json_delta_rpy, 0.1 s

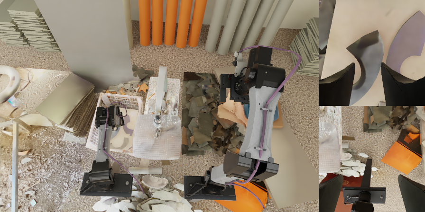R 274 -271 814, 43 2 -90, 0 -100 -2, 87. L 477 321 125, 51 20 -83, 28 -96 -6, 41. Camera -123 7 1436, 50 0 -86, 3 -100 1

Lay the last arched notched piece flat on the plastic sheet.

{"left": {"position": {"x": -0.5, "y": 0.0, "z": -3.2}, "grip": 0.00}}
